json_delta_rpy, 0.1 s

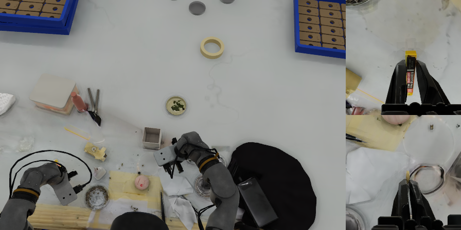R 304 -22 39, -19 32 -93, 87 50 -1, 2. L 206 328 37, 9 7 -99, -62 79 0, 13. Camera 39 -40 1030, 42 2 -91, 11 -99 2

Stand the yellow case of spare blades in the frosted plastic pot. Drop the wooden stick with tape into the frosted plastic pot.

{"right": {"position": {"x": 2.5, "y": 2.5, "z": 4.8}, "rotation": {"roll": 1.1, "pitch": 0.5, "yaw": -2.0}, "grip": 0.00}, "left": {"position": {"x": 0.4, "y": -0.4, "z": -0.1}, "grip": 0.09}}
